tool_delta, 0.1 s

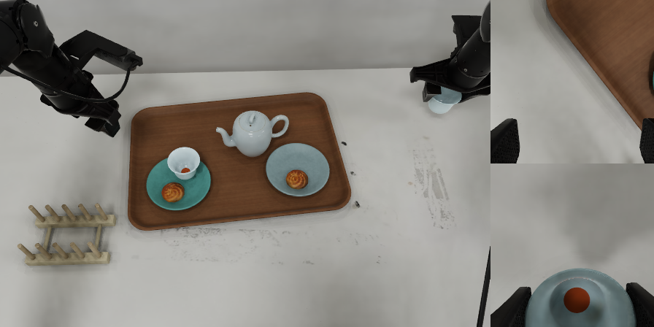R 353 594 546, 0 96 28, 100 1 -4, 55. L -256 548 458, 12 98 17, 85 -1 -53, 72. Camera 672, -1 83 56, 100 2 0

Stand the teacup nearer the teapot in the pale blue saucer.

R491480498501500496495 L500500500500500500501
